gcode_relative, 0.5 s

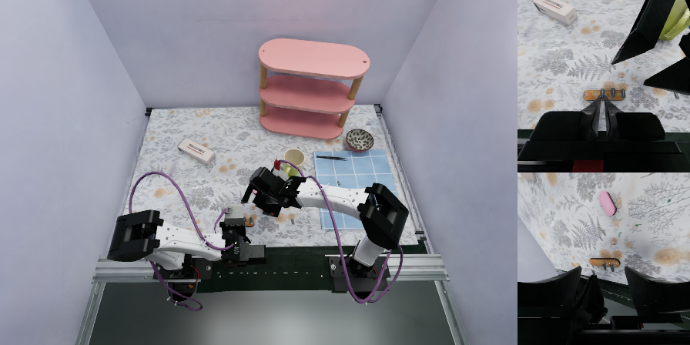R 202 56 84, 37 39 -85, -26 -83 -49, 88. L 145 120 70, 91 2 -41, 2 -100 0, 6. Camera -177 29 949, 51 1 -86, 0 -100 -1

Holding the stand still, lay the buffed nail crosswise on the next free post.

T1 G91 G1 X-5.6 Y6.4 Z-14.4 A1.5 B0.7 C-3.6 S88.3
T2 G91 G1 X0.3 Y-0.6 Z-3.3 A0.4 B-0.1 C0.0 S1.6
